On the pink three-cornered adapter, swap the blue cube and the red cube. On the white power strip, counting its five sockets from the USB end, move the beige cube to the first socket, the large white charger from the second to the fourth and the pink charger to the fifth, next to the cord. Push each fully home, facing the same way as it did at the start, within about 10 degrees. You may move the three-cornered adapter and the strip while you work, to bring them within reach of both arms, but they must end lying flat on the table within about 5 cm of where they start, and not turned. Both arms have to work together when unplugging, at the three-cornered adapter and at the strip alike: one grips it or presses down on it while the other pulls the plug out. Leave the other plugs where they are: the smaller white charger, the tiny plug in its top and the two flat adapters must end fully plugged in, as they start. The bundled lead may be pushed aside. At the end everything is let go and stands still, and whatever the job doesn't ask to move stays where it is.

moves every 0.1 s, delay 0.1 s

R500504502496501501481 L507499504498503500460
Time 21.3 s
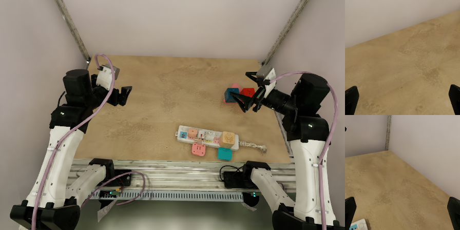C559 R556615351428519567565481574092 L453632365538542582590505456092

R500508504493502502481 L515498508495506499460
R500514506486504503487 L527496513491512499460
R499519507482505504500 L538490518490516498460
R499516506484505504500 L533485513494514498460
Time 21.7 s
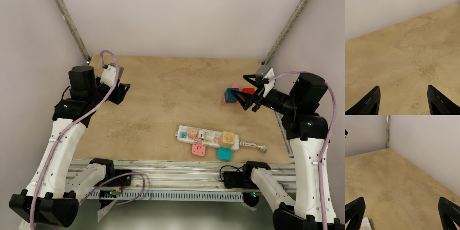C559 R556617352429523567566488574074 L457635368542549576587501452039

R499514505484506503500 L537487510493515497470
R500512504483507503500 L538488507493516497488
R499510503485506503500 L537485508494516497500
R500508501485507502500 L541492509492517497500
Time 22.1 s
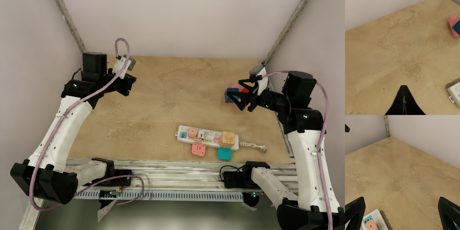C559 R556626355431534564569505572074 L467635374552557564580494441000

R500507501485507502500 L542496506491517497500
R500505500487507502500 L541494505492516497500
R500507500486507501500 L543496504491517497500
R500508499486508501500 L543498503491517497500
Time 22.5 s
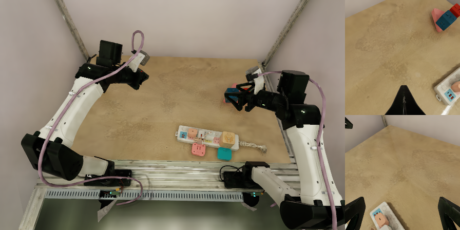C559 R556631355434544561573518566074 L479638378560563550571486431000

R500507499486507500500 L543498502491516497500
R500507499486508500500 L545502500490516497500
R501507498486508500500 L545504498490516497500
R501507497486508499500 L546504497490516496500
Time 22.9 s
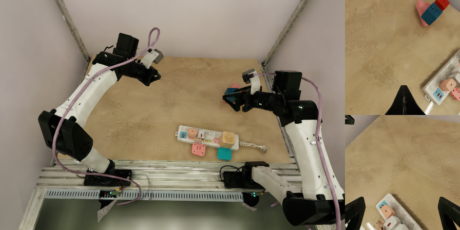C559 R555636355438554557577529557074 L491641380566567534562478425000

R501508497486508499500 L546507495489516496500
R502507496486508498500 L545508493489516496500
R502508496486508498500 L545509491489516496500
R502503496491506498500 L534503491492513496500
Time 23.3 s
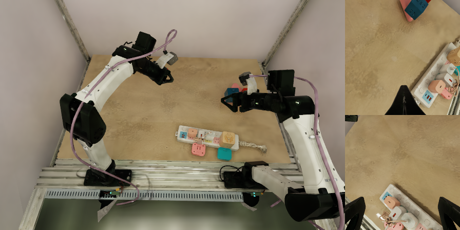C559 R556642354442564551581536546074 L505648381569570517551468420000

R502503496491506498500 L533504488492512497500
R501504494491507497500 L534505487491512497500
R501506494489507497500 L540507487490513496500
R501503496492506497500 L533506487491512496500
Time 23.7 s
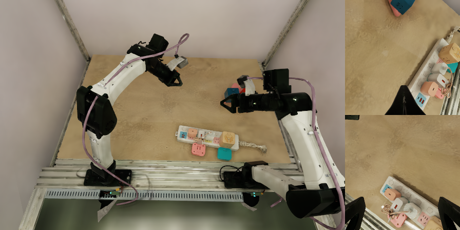C559 R556646352447571546584540537074 L515653380570571504544461419000

R503504496491507497500 L531510484490511497500
R504505494491507496500 L531510483490511497500
R503507493489507496500 L537510482490513496500
R503503494492506496500 L531507483491511496500
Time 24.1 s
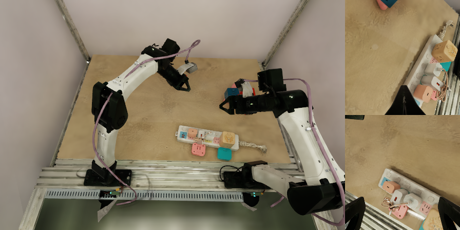C559 R557650350452578539587540527074 L524660378569572491537454419000

R503504494492506496500 L529511479490511497500
R504505492492507495500 L527511478489510497500
R504507491490508494500 L533511477489511496500
R504505493492506495500 L527508480491510496500
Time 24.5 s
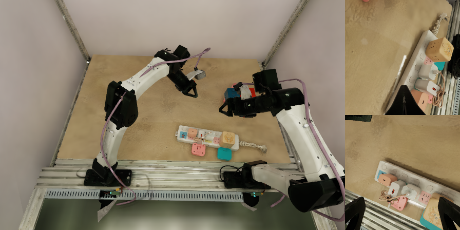C559 R557654347457584533590539518074 L533667374567571479531448421000

R505507493492507494500 L527512476489510497500
R507508492492507493500 L525512474489510498500
R507510489490507492500 L529512473488511497500
R506508491492506493500 L523509475490509497500
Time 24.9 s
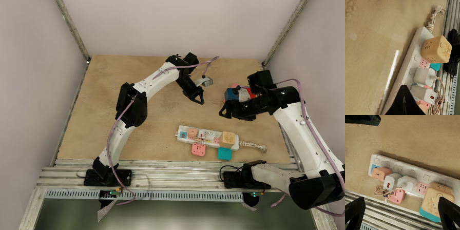C559 R558658345463589527593536509074 L541674370564570468525442423000

R508511489490507491500 L522512471489509498500
R509514487489508490500 L520512470488509498500
R510516485489508489500 L520510472489508497500
R513520483487509487500 L519512473489508497500
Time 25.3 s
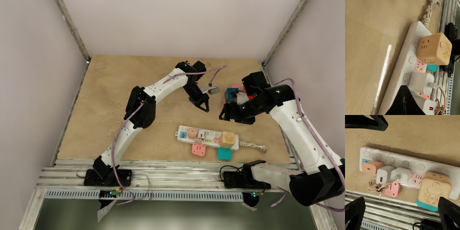C559 R560662342471594519595530500074 L547682364560568458520436426000

R515523481487509486500 L514508474489507498500
R515522481487508486500 L511500481492505497500
R515520483489508486500 L508493487494504496500
R514516485491507488500 L504489490495503496500
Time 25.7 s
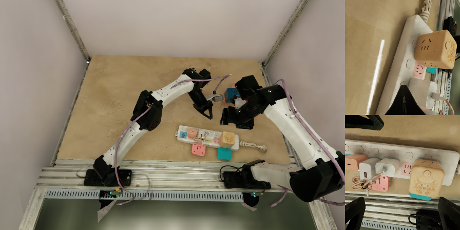C559 R562668338482598509598519491074 L551688358557566451518432429000

R513514486493506489500 L503487492496502496500
R512512488494505490500 L502489492496502496500
R510510489494503491500 L502490492496502497500
R510508490495503491500 L502490492496502497500
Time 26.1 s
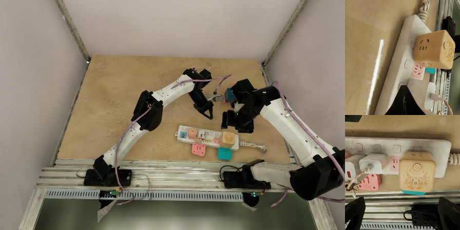C559 R564672335490599504598511485074 L552688358557565450517431429000

R510509490495503491500 L502491493496502497500
R510509489495503491500 L502493495497501497500
R509507491495502492500 L501497497
R508504492496501494500
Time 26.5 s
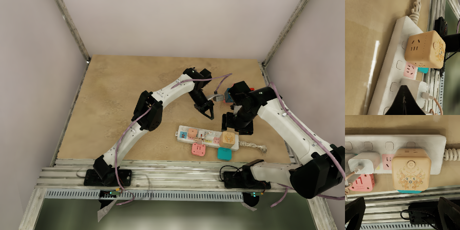C559 R565674334495600501598505482074 L552685356558562447514429431000

R507502494497501495500
R506501494498500496500 L499502500
R506501495499500496500 L499502500
R506501495499500496500 L499502500
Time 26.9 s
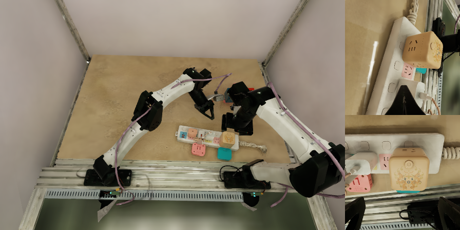C559 R566675333496600500598504482074 L552685356559561447514428432000

R505501495499500496500 L499502500
R503500496
R502499497
L502497502
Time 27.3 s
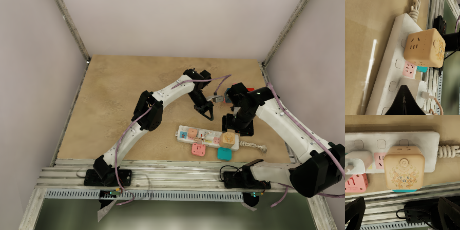C559 R567675332500600499598500482074 L552686356558561446515427433000

L501496502
L501496502
L501496501
L501496501
R500508502 L502503495
R500517502 L504509488
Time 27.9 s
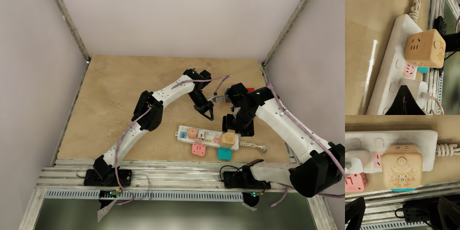C559 R567675332501600498598499482074 L552687356558561446514427433000

R501531503500499501500 L506516478
R500538507502498502500 L509514476502498499500
R498530512504499503500 L511505485504498497500
R496527514505498503500 L511503493505497496500
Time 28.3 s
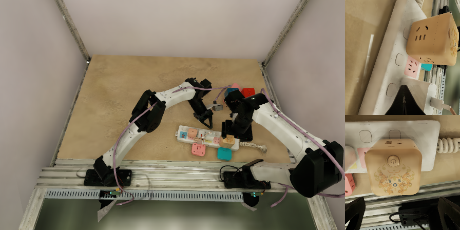C559 R569684329503600493598496482074 L552695347555561443516426435000

R495523516506499503500 L510504501506497496500
R496523513504499503500 L505508500504497498500
R497521511503499502500 L503509503503497499500
R496518512503499502500 L502509505503497499500
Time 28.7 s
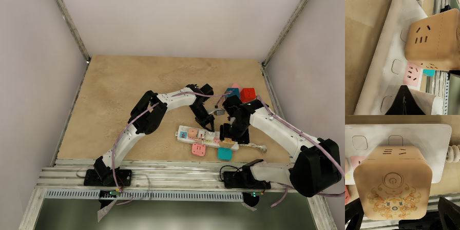C559 R568691329502600495598497483074 L554698344557561445514427434000

R497516511503499502500 L502507504503498499500
R497512510503499502500 L501504504503498500500
R498507509502499502500 L499504504
R498504508 L497506504
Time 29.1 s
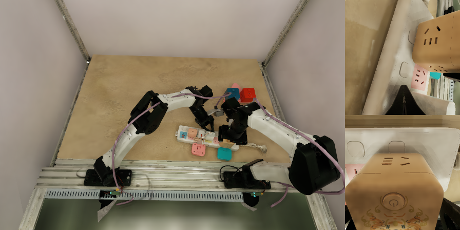C559 R568695330501600497598498483074 L555700345559560446513427433000

R498503507 L496509503
R499503506 L495512504
R499503506 L494513504
R499502505 L493513504501498503500
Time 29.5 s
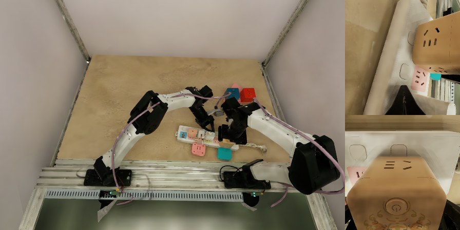C559 R568696331501600497599499483074 L555700345560560446512427433000

R498501503 L493513504501499504500
R498500502 L493513503501499504500
L493513503501499505500
L493513502501499505500
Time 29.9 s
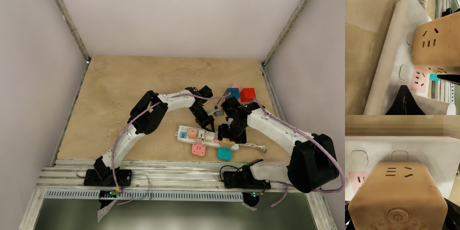C559 R568696332501600498599499484074 L555700345560559446511427433000

L493513502501499505500
L493513502501499504500
L494513502501499504500
L494513501501499504500
L494512501501499504500
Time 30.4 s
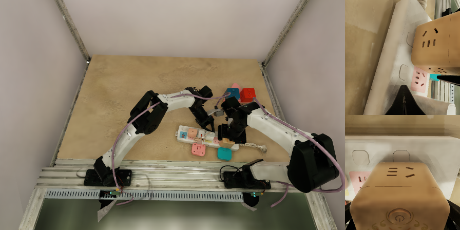C559 R568696332500600498599500484074 L555700345561559446511427433000

L494511501501499504500
L494511501500499505500
L494512501500499505500
L494511501500499505500
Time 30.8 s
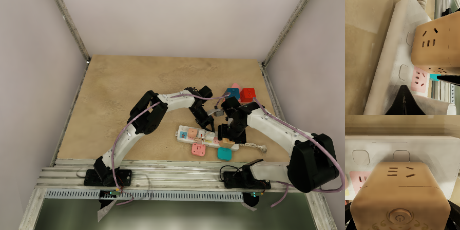C559 R568696332500600498599500484074 L555700345561559446511427432000

L495511501500499505500
L495511501500499504500
L495511501501499504500
L495511501501499504500
L496510501501499504500
L496510501501499504500
L495510501500499504500
L495510501500499504500
L496510501501499504500
L496510501501499504500
L495510501501499504500
R500500500501500500460 L494514502501499504500
R500500501501500500460 L493518502501499504500
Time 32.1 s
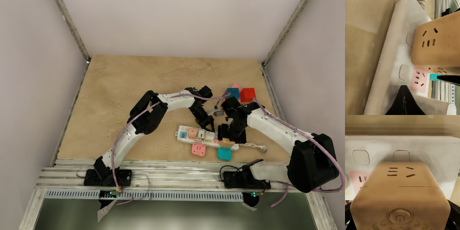C559 R568696332500600498599500484074 L555700345561558446510427432000

R500500500501500500460 L492523503500499504500
R500500500500500500460 L490527504500499504500
R500500500500500500460 L489530505500499505500
R500500500500500500460 L488532505500499505500
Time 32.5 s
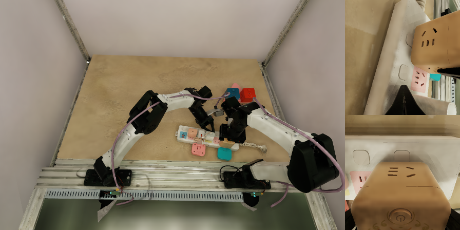C559 R568696332500600498599500484058 L555700345562557446509427432000

R500497500 L488534505501499506500
R500495501 L487536506501499507500
R499492502 L487536506501499508500
R498489504 L487536505501498509500
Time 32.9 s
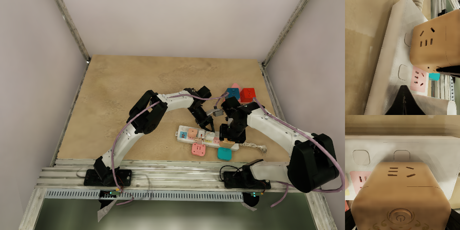C559 R568696332500600498599500484058 L555700345563555445507426433000

R498485504 L487536506501498509500
R498483504 L487535506501498509500
R499478504 L487536506501498509500
R499476504 L487536505501498509500
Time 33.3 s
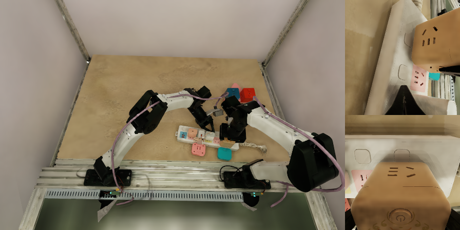C559 R567694332500600497599499484058 L555700345563555445506426433000

R499477501 L492524503501498509500
R499475501 L496512501501498510500
R500480500 L496512501501498510500
R501486497 L496513501501498510500
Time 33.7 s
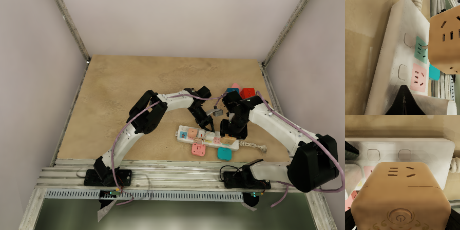C559 R567688334500600498599500484058 L555700345563556446506427432000

R502493496 L496513501500498508500
R501495497 L496513501500498507500
R500495499 L496513501500498507500
R500495500 L496513501500498507500
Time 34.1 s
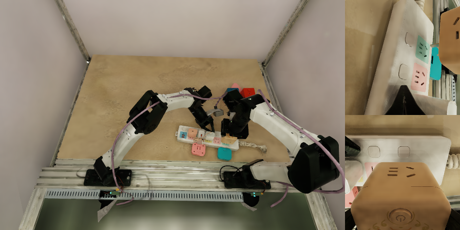C559 R567687333500600497599500484058 L555700345562557446508427432000

R500495500 L496513501500498507500
R500496501 L496513501500498507500
R500498500 L496513501500498507500
L496513501500498507500
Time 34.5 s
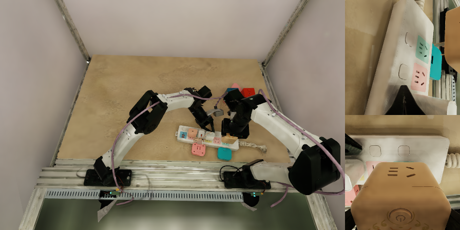C559 R567686333499600498599500484058 L555700345562557446508427432000

L496513501500498507500
L496513501500498507500
L496513501500498507500
L498505503500498507500
L501496505500498507500
L501488509500498507500
L504481512499498504500
R499494504502499500490 L500478517496498501500
